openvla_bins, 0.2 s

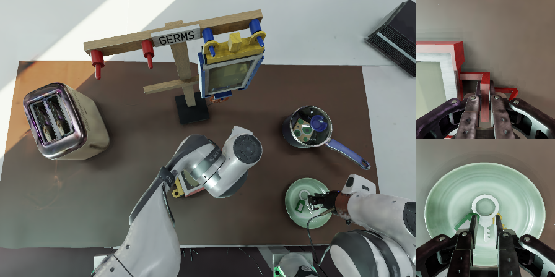R 406 226 669, -2 19 98, 95 -29 8, 24. L 75 78 734, -4 17 99, 92 -37 10, 12. Camera 763, 2 -15 -99

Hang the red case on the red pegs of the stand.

128 128 128 128 128 128 69 123 133 113 126 124 150 0
